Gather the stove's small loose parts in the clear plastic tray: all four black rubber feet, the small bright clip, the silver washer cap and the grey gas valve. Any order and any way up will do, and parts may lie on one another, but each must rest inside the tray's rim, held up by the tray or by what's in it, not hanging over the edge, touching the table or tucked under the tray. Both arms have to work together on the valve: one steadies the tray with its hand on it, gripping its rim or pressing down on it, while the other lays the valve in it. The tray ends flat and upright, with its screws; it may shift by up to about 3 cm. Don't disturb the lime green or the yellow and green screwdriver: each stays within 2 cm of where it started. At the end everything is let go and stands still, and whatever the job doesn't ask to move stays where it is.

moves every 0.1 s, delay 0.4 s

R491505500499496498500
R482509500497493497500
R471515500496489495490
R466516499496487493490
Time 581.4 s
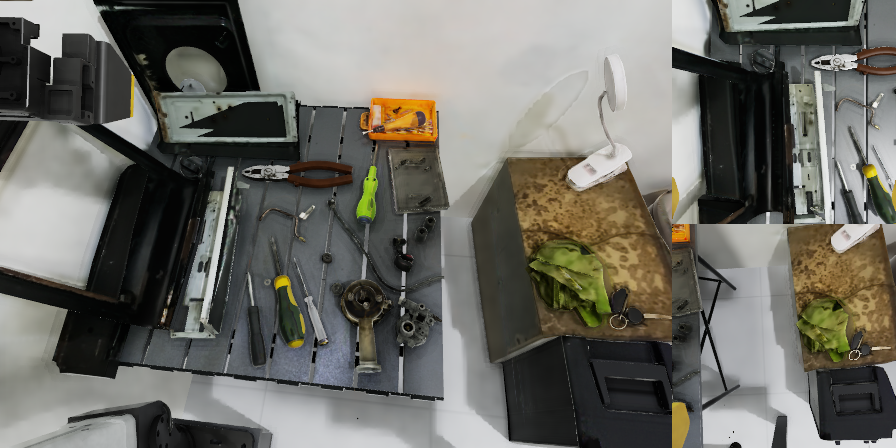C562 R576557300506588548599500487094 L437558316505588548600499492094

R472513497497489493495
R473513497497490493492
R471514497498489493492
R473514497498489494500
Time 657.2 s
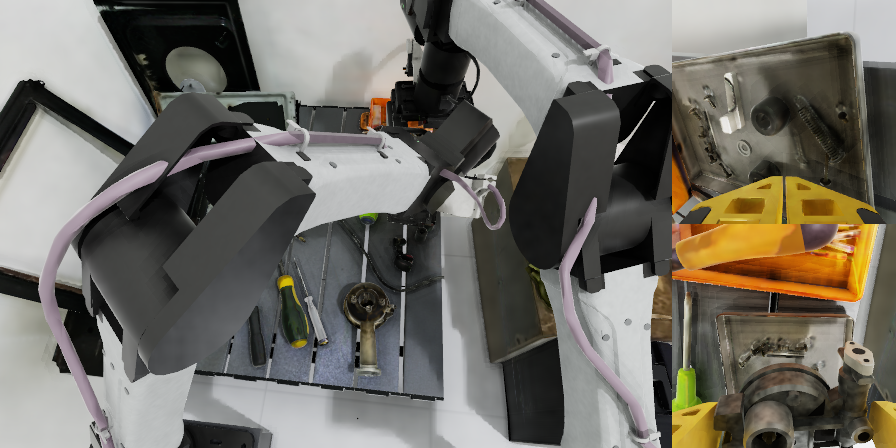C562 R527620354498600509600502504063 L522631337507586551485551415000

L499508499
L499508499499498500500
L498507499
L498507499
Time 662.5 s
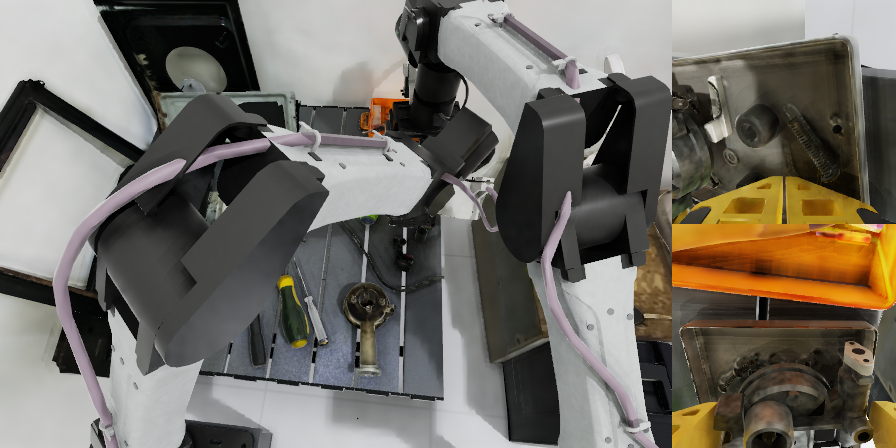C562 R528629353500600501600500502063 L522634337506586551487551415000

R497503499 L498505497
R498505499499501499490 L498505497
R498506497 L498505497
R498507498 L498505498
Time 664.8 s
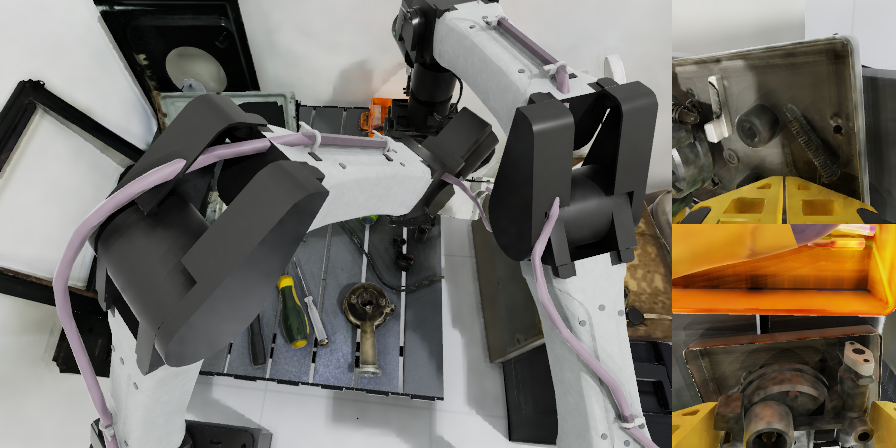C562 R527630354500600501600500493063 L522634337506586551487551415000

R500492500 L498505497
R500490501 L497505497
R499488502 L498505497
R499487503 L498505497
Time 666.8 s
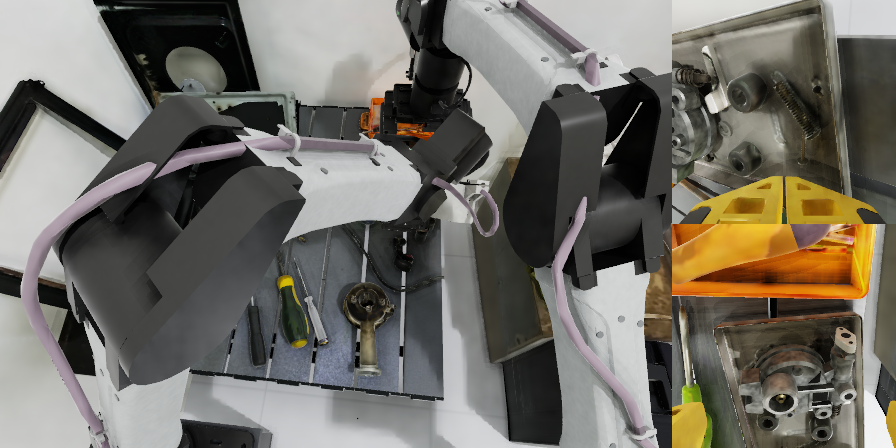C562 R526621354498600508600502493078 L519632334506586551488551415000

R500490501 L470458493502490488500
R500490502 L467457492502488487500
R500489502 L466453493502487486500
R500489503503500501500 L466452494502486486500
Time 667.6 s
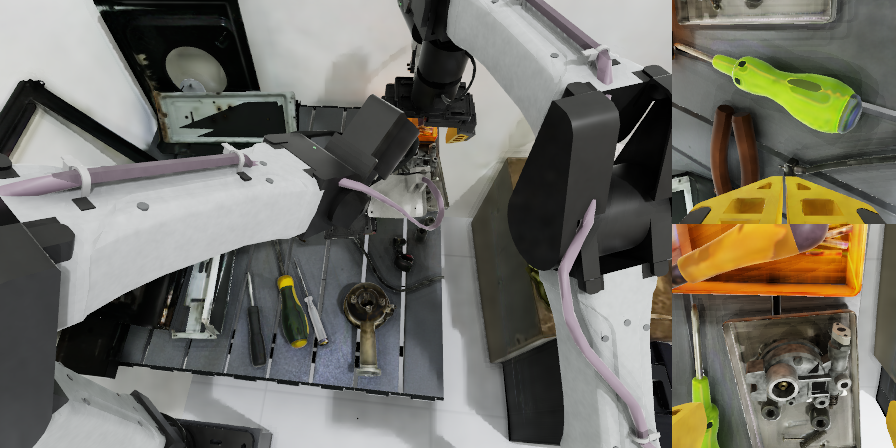C562 R526619354498600510600503493078 L497619327507587550507549413000

R501495483500508501492 L468452496502487487500
R501496479500512501492 L469451497503487487500
R502495475499514501489 L471448499504487486500
R502494475499516502484 L472442501506487486500
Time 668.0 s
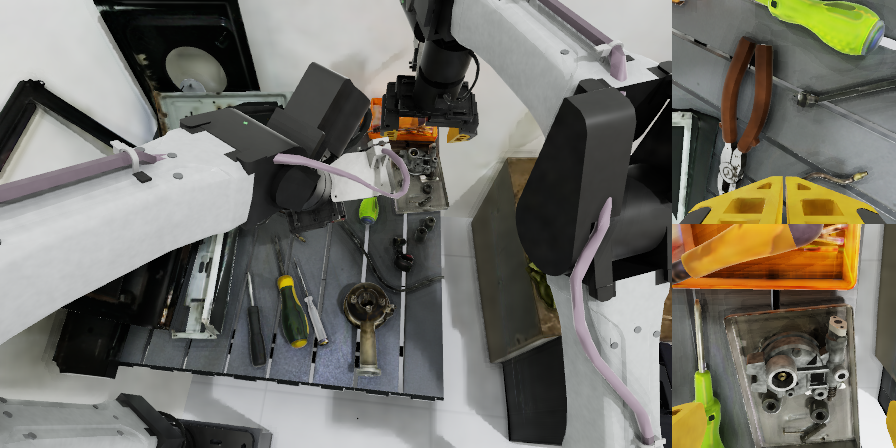C562 R527617353497599511600504492078 L486610324506588547524545414000

R503495475499517502484 L473440501507487486500
R503496474499517502487 L473441501507487486500
R502499474499517502485 L472443500507487487500
R502501474499517502490 L471444498507487487500
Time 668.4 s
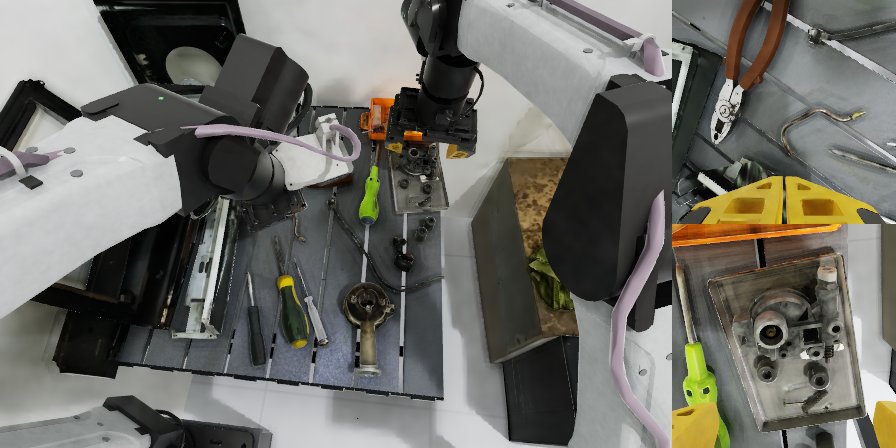C562 R527617346498599510599504484067 L475604321505590542537538415000

R502503474499517502500 L471444497507488488500
R502507476498517502500 L471443497507488488500
R501511479498517501500 L471443497508488489500
R501514481498517501500 L471445496508489490500
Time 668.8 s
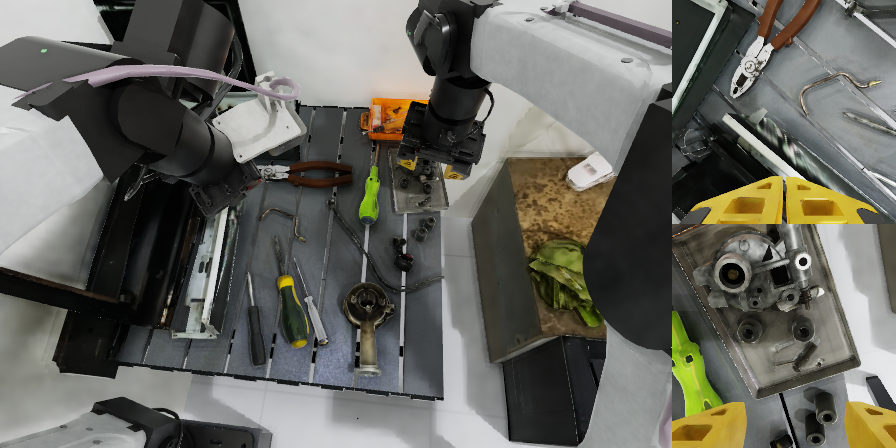C562 R528617336498600509594505467040 L463593320506591540555531423000

R501514485498514501500 L471446494508489490500
R501511490499510501500 L473448494508490491500
R501508494500507501500 L477453495508491492500
R500505495500505501500 L483461496507494494500
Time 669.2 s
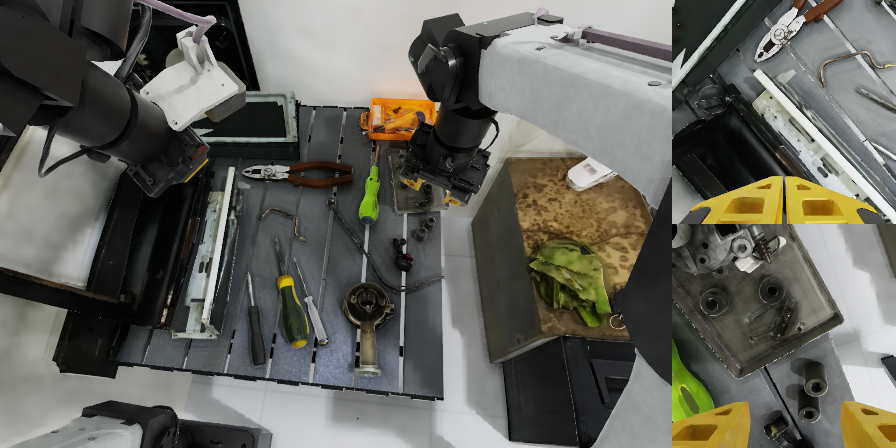C562 R529620328498600508588506452038 L452583319507592538570523432000

R500502497500503500500 L486468497506496495500
L488471497506497496500
L490472497506498497500
L492473496506499498500
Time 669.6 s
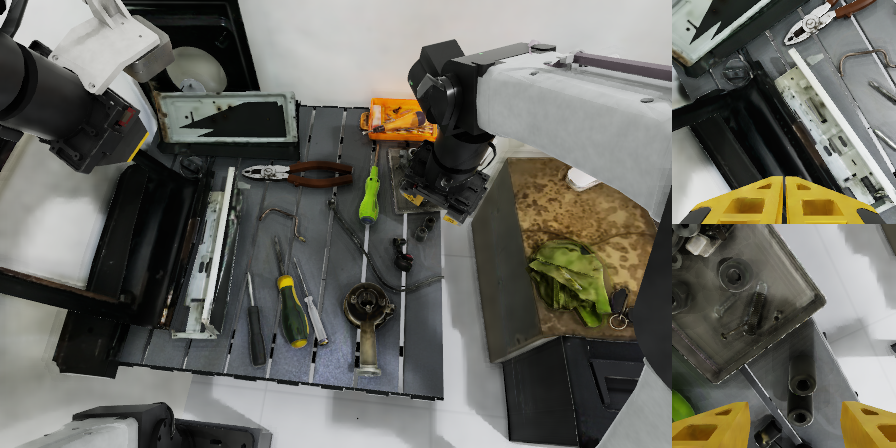C562 R529624325498600507583505444038 L443573318508591540580518442000

L494474496507499499500
L494475496507499499500
L494476495506499499500
L493476496506499499500
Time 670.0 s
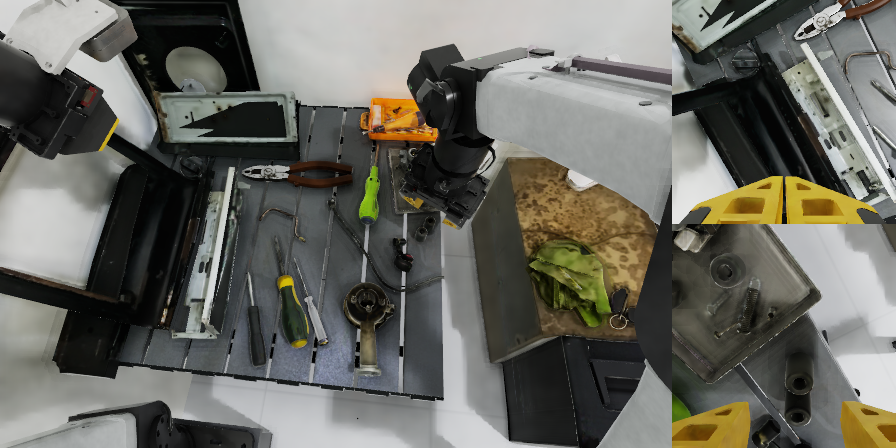C562 R529625324498600506582505442038 L438568317510592539585513448000

L495477496506500500500
L497479496507501500500
L499481496507502501500
L500482496507502501500
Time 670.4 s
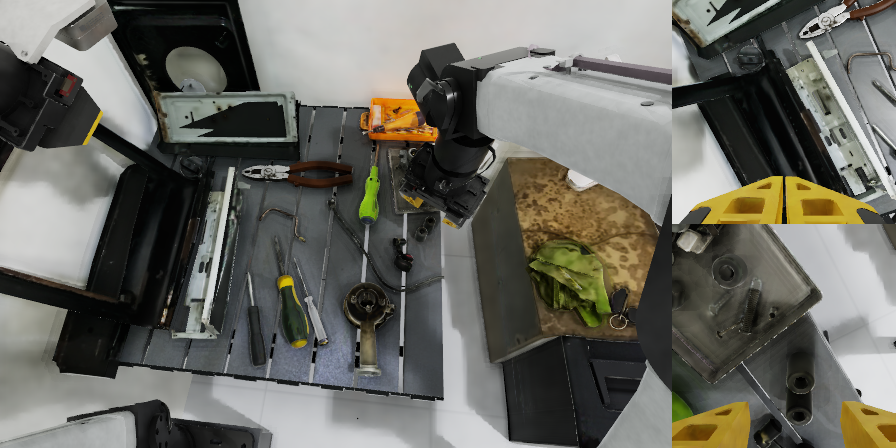C562 R529624324498600507581505442038 L436566317510592539587511451000

L500482496507502501500
L500482496507502501500
L501483495506501501500
L501486495505501501500
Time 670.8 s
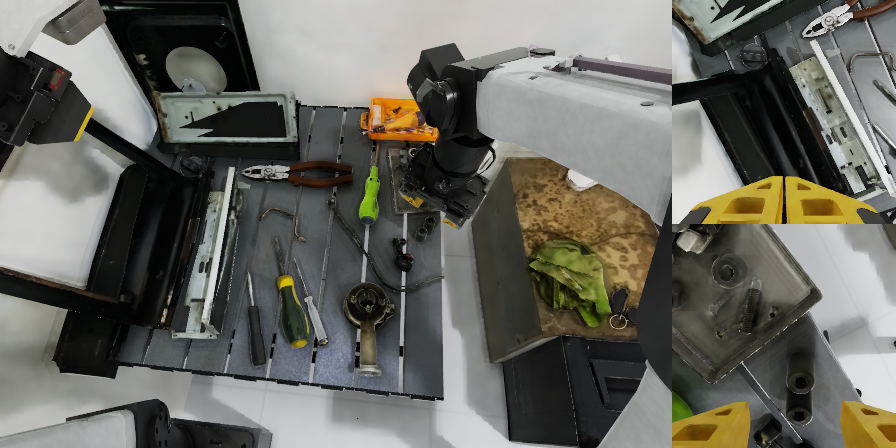C562 R529624324498600507581505442038 L435565317510592539587511452000

L501490496504501500500
L501495497
hold
hold
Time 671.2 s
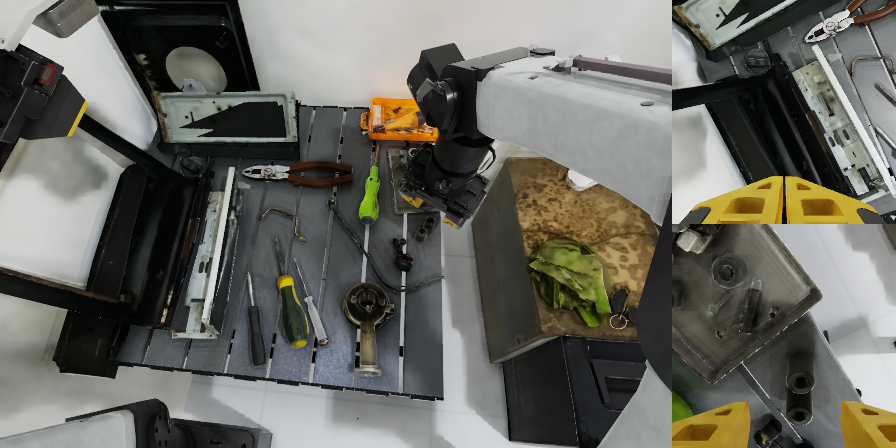C562 R529624324498600507581505442038 L434563317510591541587512452000

hold
hold
R499505501499497499500
R498509501498493499500
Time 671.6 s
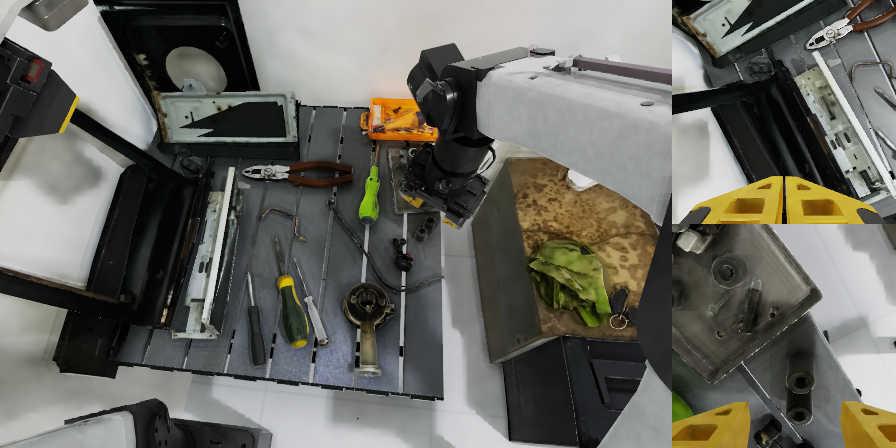C562 R529624324498600507581505442038 L435560316510589544586514451000

R499516500496492498500
R500523499494492497500
R500525499493494497500
R500523499493496498500
R501517500495497498500
R500513501496497499500
R500512502497498499500
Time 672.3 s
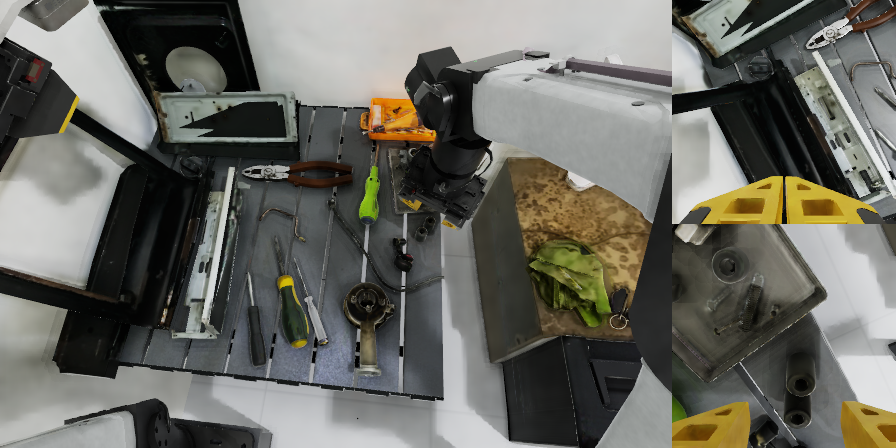C562 R528626323499600505584504446038 L435560316511589544586514451000

R500512502497498499500
R500511502497498499495
R500511502497498499495
R500510502497498499492
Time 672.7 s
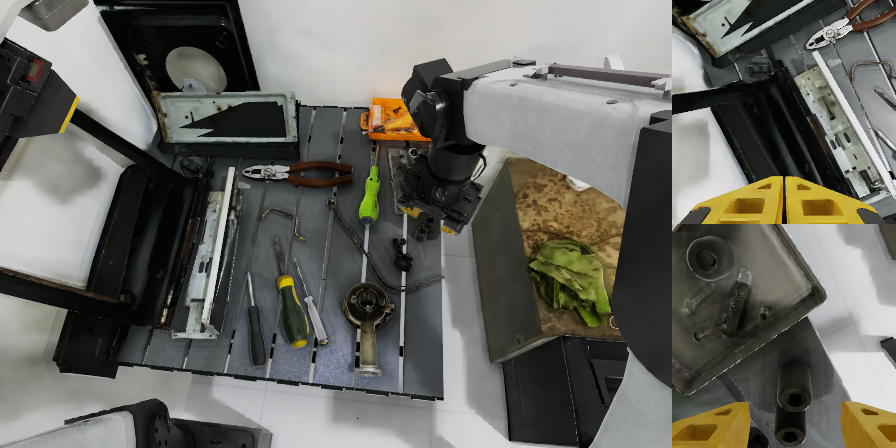C562 R529629322500600502585501447038 L435560316511589544586514451000

R500510502497499499492
R500507502498499499492
R500503503500499500492
R500500503500499500492
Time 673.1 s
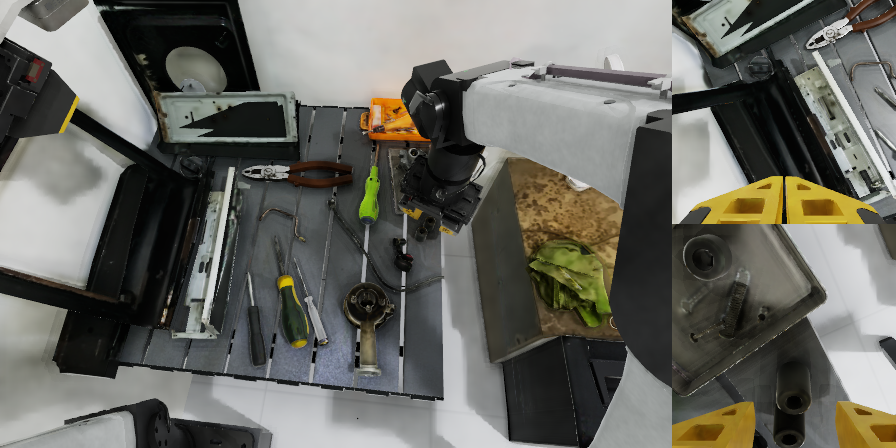C562 R529630322500600501585501448034 L435560316511589544586514451000

R500499501500500500492
R500500501500500500492
R501501499500501500493
R501501499500501500494
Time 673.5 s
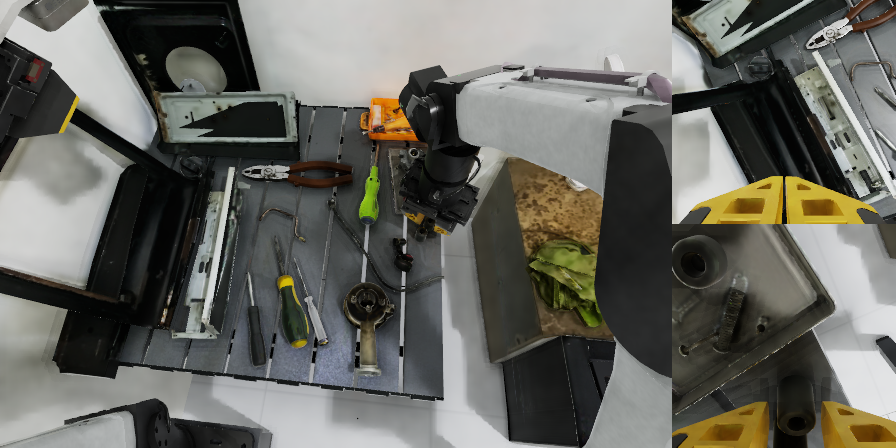C562 R529632323500600499586499449020 L435560316511589544586514451000

R501501499499501500495
R501501498499501500495
R500498500501500500506
R500496501
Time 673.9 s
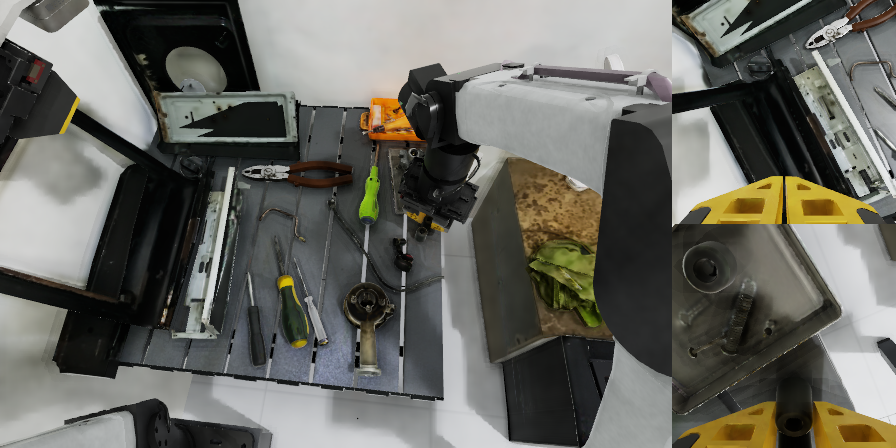C562 R528632323500600500586500449014 L435560316511589544586514451000

R500489502503500501500
R499482505505500502500
R498473506505499502500
R498464508506497502500
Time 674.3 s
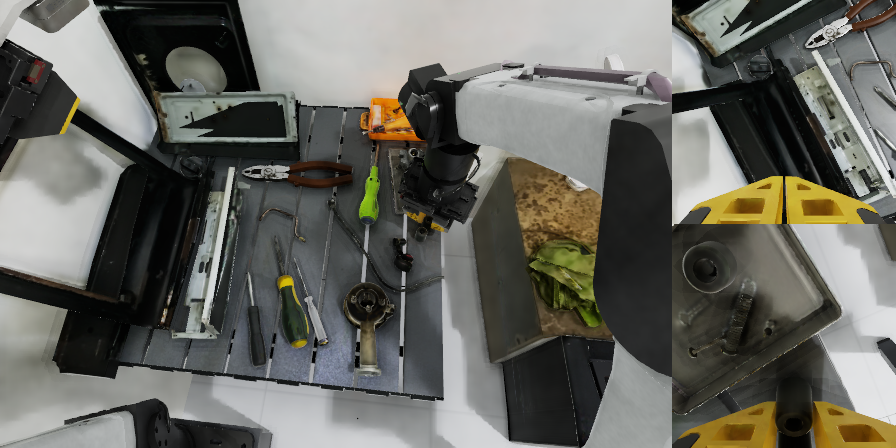C562 R528632323500600500586499449014 L435561316511589544586514451000

R495459513507490502500
R493459516508484502500
R490466519507479502500
R488472519507477501500
R485481521506476501500
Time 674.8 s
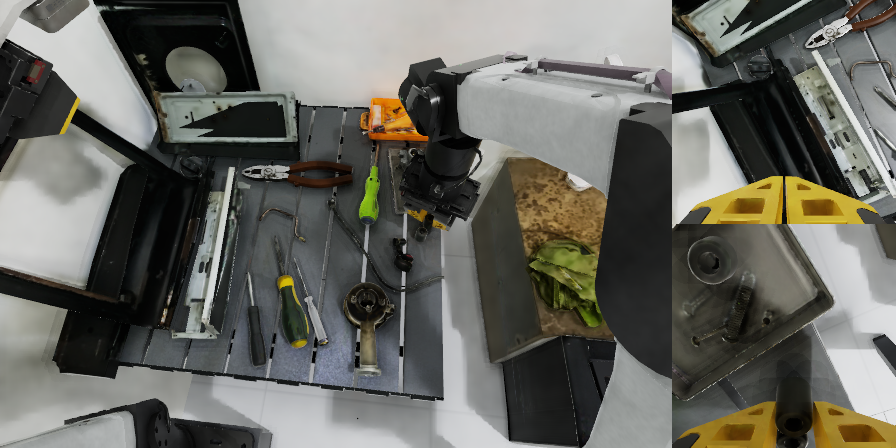C562 R529630323501600498586498450014 L435561316511589544586514451000

R484492518503475500500
R489500511501481499500
R490505509501483499500
R491504509501484499500
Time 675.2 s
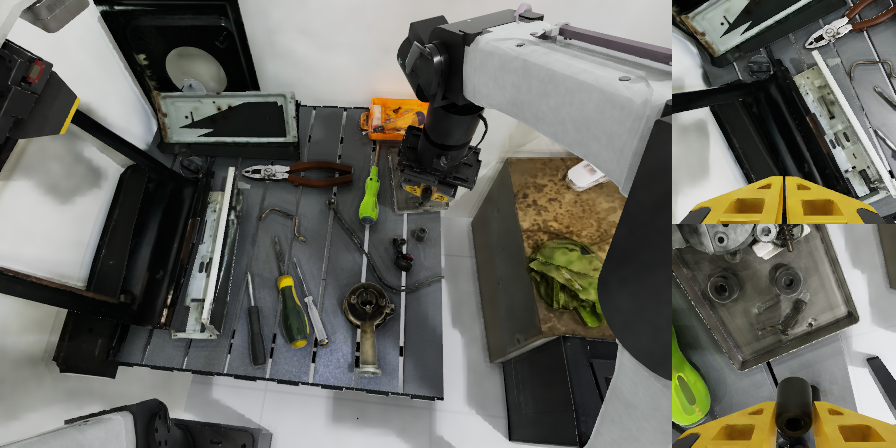C562 R526619330498600505594503466014 L435561316511589544586514451000

R490503510501485499500
R492503507501488499500
R493502506501490500500
R494502506501491500500
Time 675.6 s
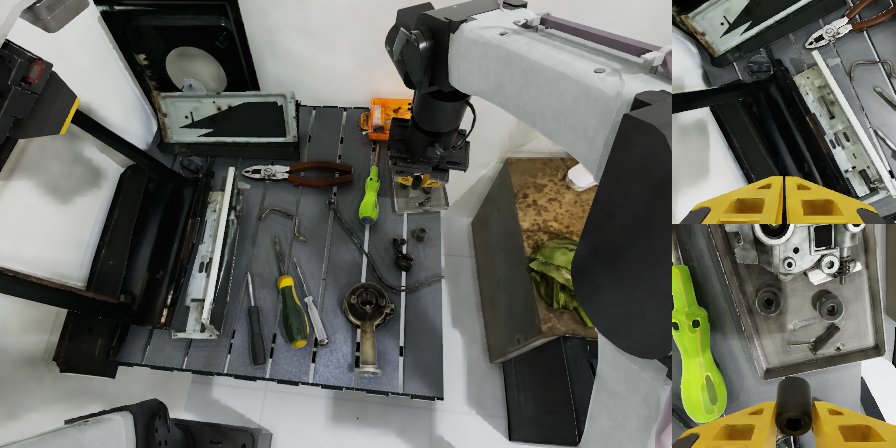C562 R523619334498600507599503484014 L435561316511589544586514451000

R493503507501491500500
R492504506501491500500
R493503505501492500500
R494501504501494500500
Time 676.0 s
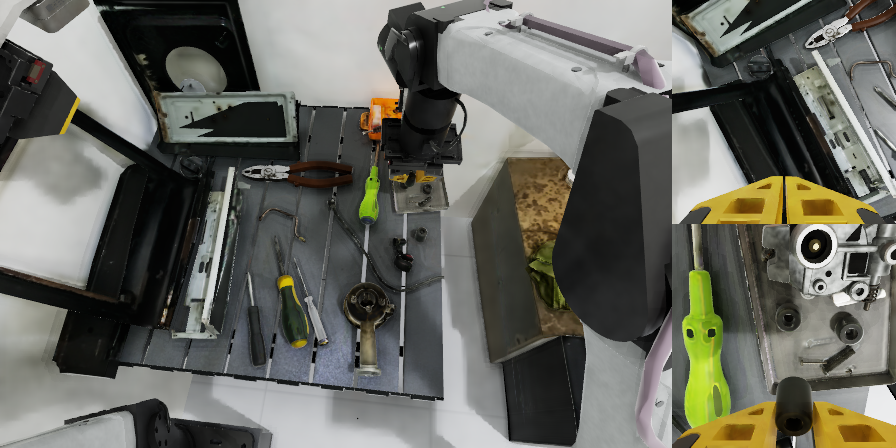C562 R521620337498600507600503495014 L435561316511589544586514451000

R495499503501496500500
R495498503
R496499502
R496499501
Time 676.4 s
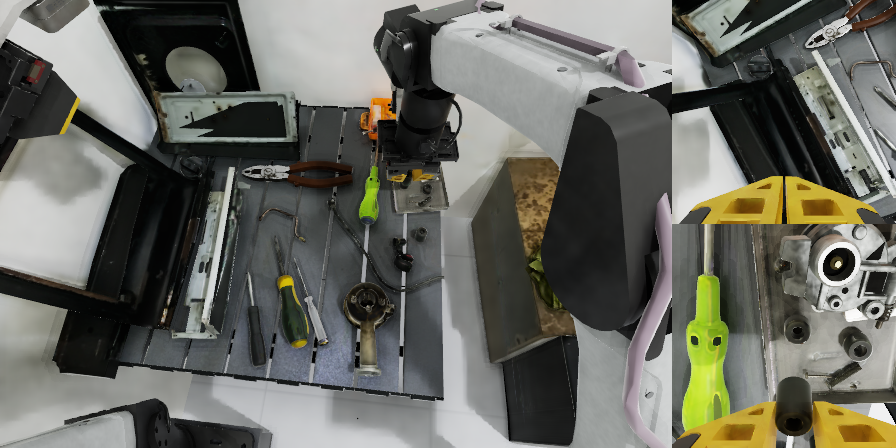C562 R520622338498600506600502502014 L435561316511589544586514451000

R497500500
hold
hold
hold
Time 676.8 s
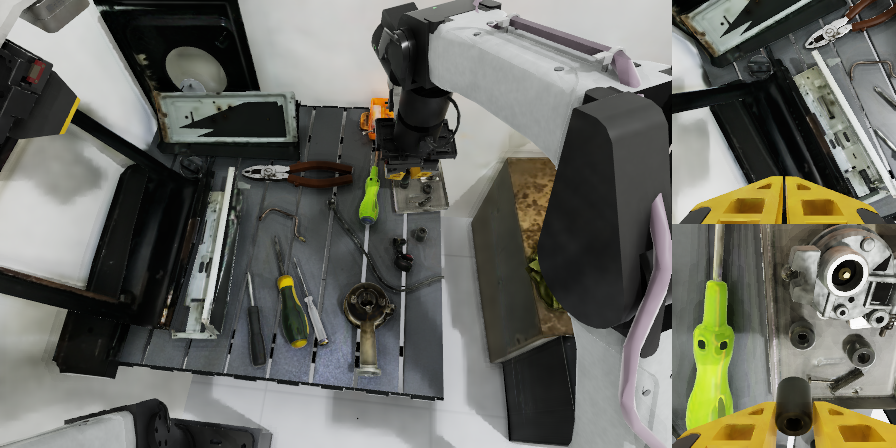C562 R520622339498600507600502504014 L435561316511589544586514451000

hold
R501503500
R502505500499500500500
R502508499498500499500
R502510499497500499500
R502509499
R502508500498500499500
R502507499
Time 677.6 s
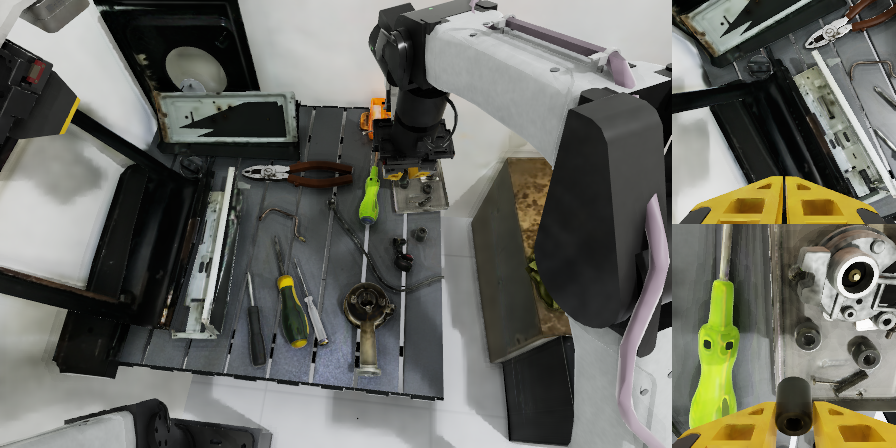C562 R519622339498600507600502505014 L435561316511589544586514451000

R502508499498501499500
R502508498
R502509497497501499500
R502508497
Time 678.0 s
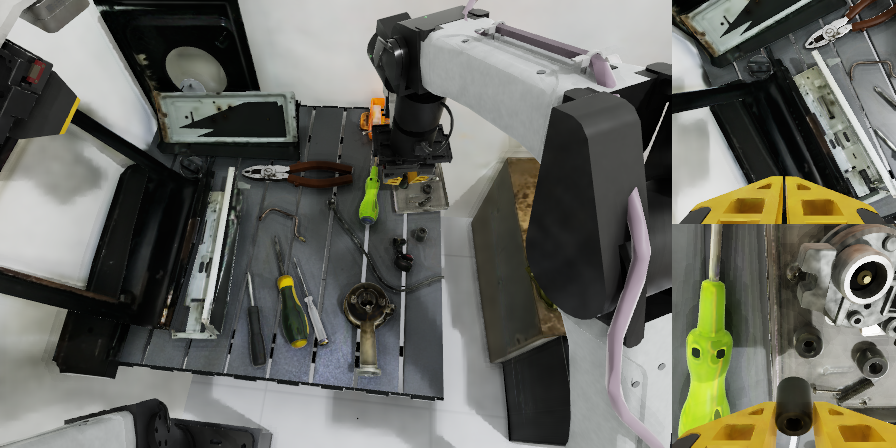C562 R519625339499600505600501505014 L435561316511589544586514451000

R502509498
R502509498498501500500
R502507497
R503509497497501499500
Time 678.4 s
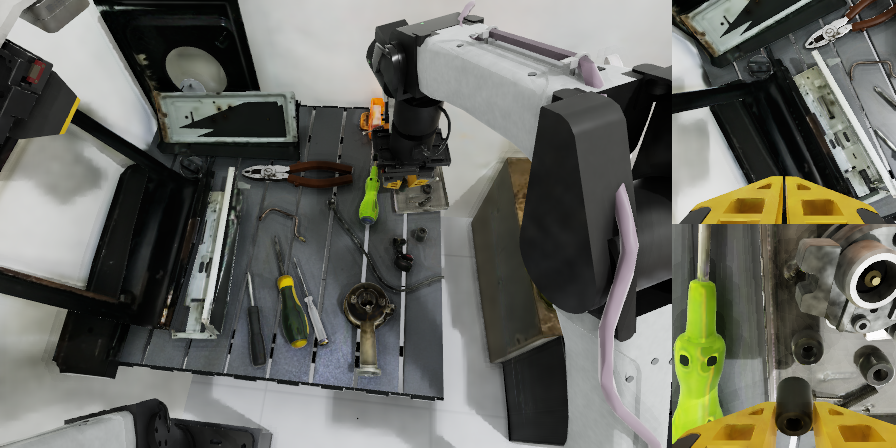C562 R519627338499600503600501505014 L435561316511589544586514451000

R503508497497501499500
R502508498
R502507498498501500500
R502507498
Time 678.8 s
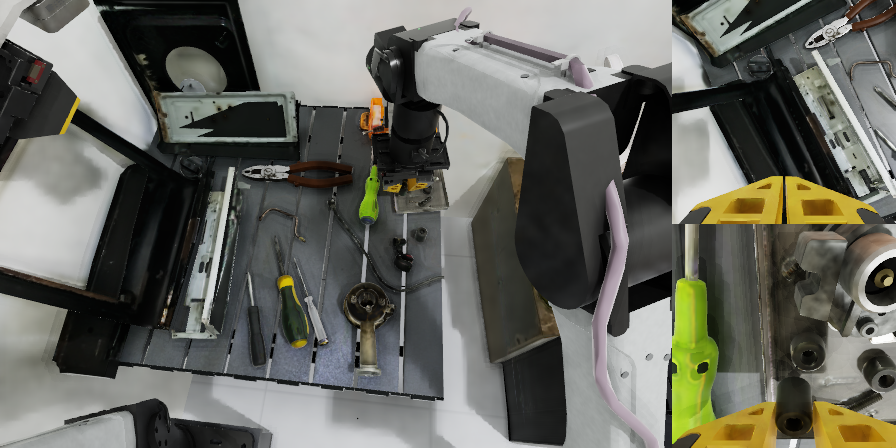C562 R519630338500600501600500506014 L435561316511589544586514451000

R502509497498501500500
R503508496497501499500
R503508496497501499500
R502508497
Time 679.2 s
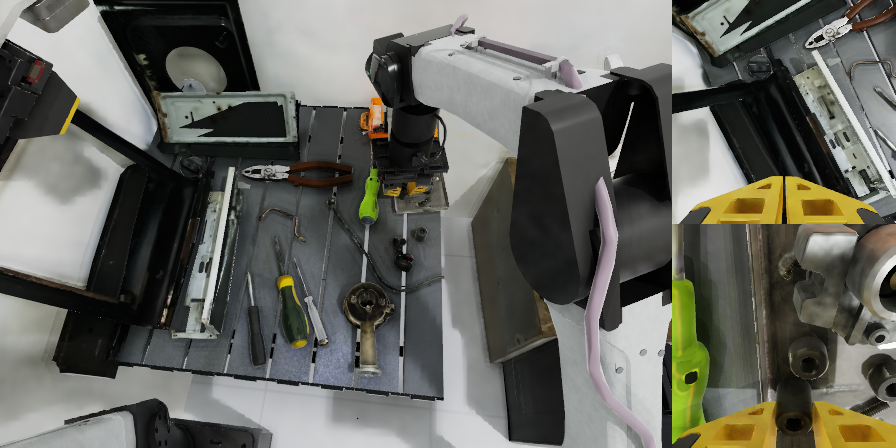C562 R520632337501600499600499506014 L435561316511589544586514451000

R500500500500500500500
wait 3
R500500500500500500514
R500500500500500500511
R500500500500500500505
hold
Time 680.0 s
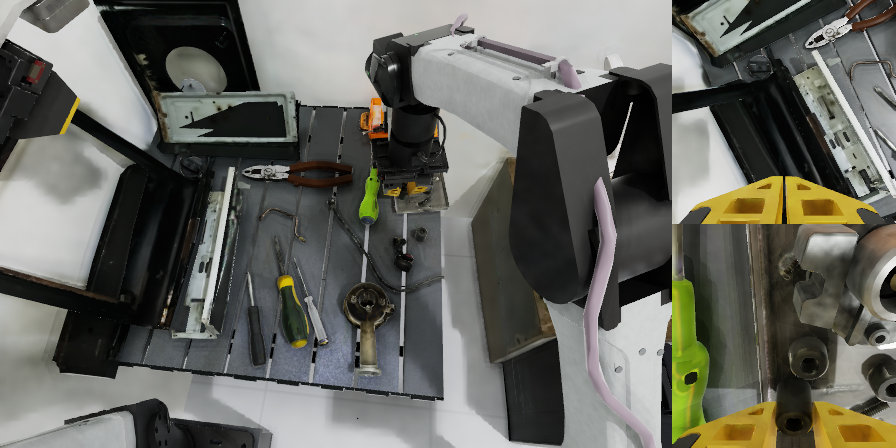C562 R520632337501600499600499506014 L435561316511589544586514451000

hold
hold
hold
R500496501
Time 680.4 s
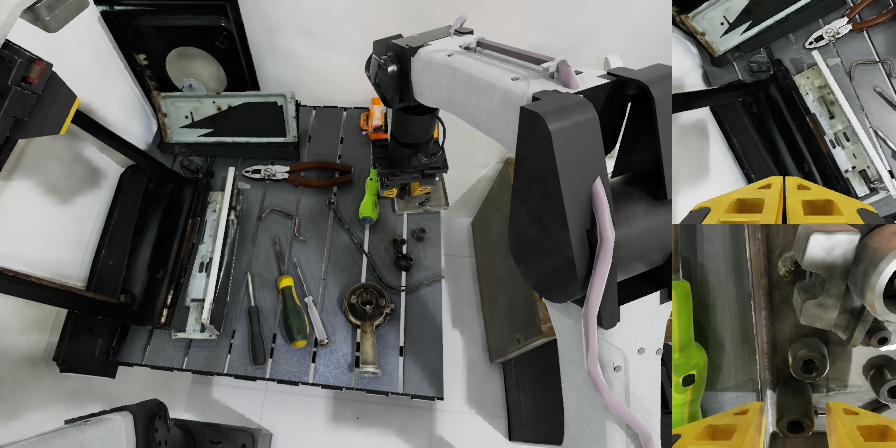C562 R520632337501600499600499506025 L435561316511589544586514451000

R499494501501500501500
R499487503503500501500
R498481504505500502500
R499472502505504502500
R500463499505508502500
R502460492506515503505
R503461487508520504505
R506471477507523504509
R508482472505524503506
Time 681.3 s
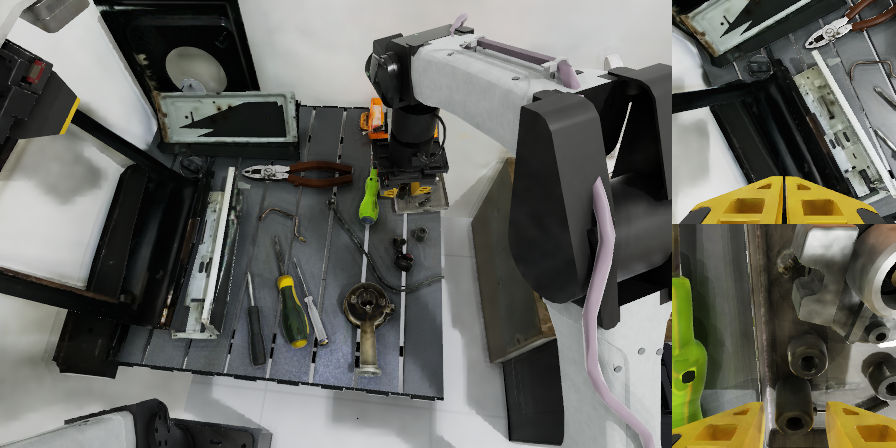C562 R520632337501600498600499506025 L435561316511589544586514451000

R506490478502519502500
R505494480501518502500
R504496483503516502500
R504496482503515502500
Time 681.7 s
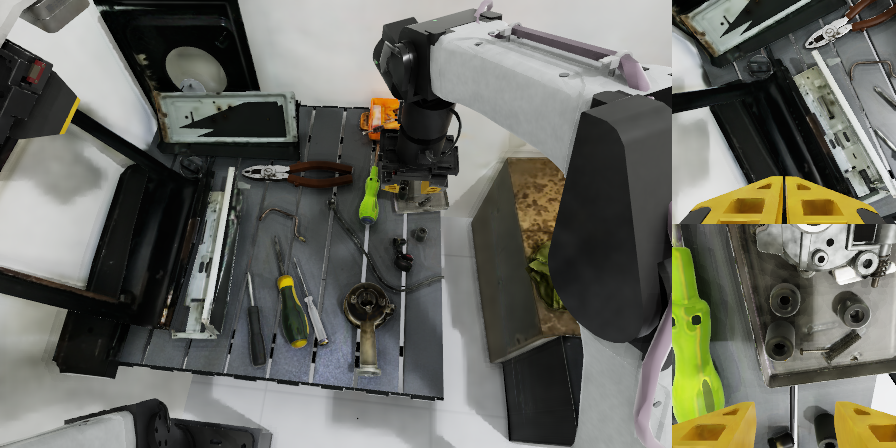C562 R521623332499600503599501489034 L435561316511589544586514451000

R503493485503513502500
R503493488503511502500
R503494489502510502500
R503495489502509502500
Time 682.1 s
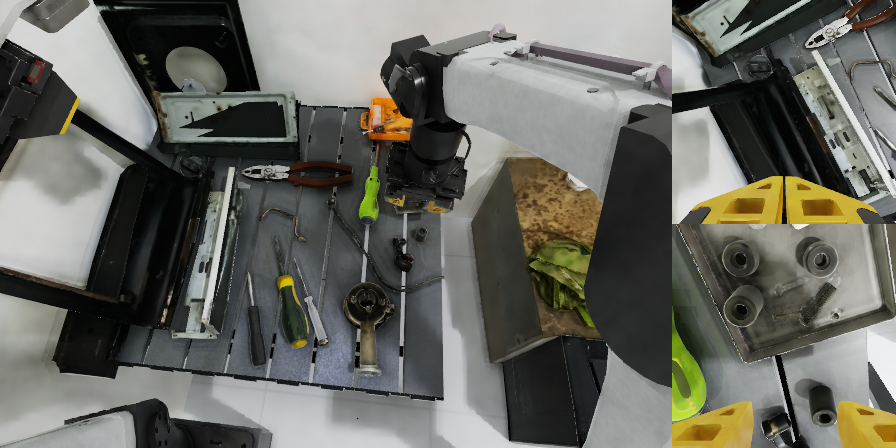C562 R523624327499600503597501474036 L435561316511589544586514451000

R502496490502508502500
R502496490503508502500
R502494492503506502500
R501492494502505502500
